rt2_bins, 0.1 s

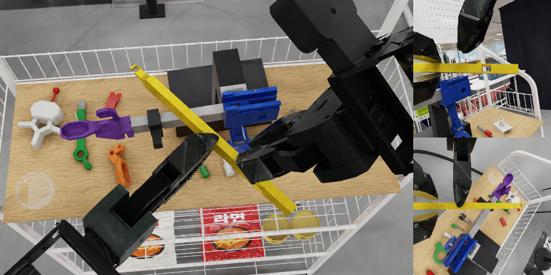R 450 -29 283, 24 46 -85, 70 -69 -18, 19. L 475 20 255, 70 -71 -11, 5 19 -98, 14. Camera 239 38 774, 43 -3 -90, -8 -100 0

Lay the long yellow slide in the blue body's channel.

0 129 130 124 128 128 128 201 128 128 128 128 128 128 255
